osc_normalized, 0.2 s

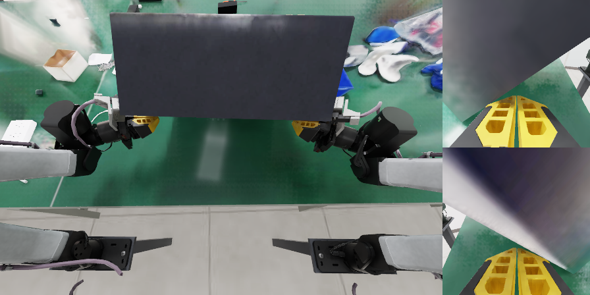R 322 -203 167, 40 91 -4, 91 -40 -2, 0. L 330 188 167, 36 -93 -5, -93 -36 1, 0. Camera 53 -1 563, 44 1 -90, 1 -100 -1

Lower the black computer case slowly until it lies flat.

[-0.080, 0.002, -0.075, -0.031, -0.012, 0.064, 1.00, -0.080, 0.000, -0.073, 0.027, -0.015, -0.065, 1.00]
